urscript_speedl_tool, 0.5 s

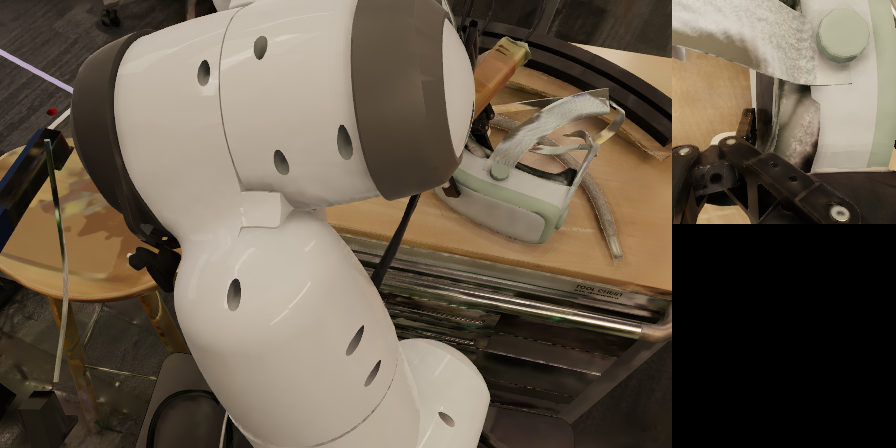R 190 745 538, 44 84 -33, -60 0 -80, 87. Camera 794, 0 85 52, 100 0 0

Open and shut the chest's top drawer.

speedl(in_tool([0.018, -0.003, -0.115, 0.01, 0.00, 0.00]), a=5)
rq_move(0)
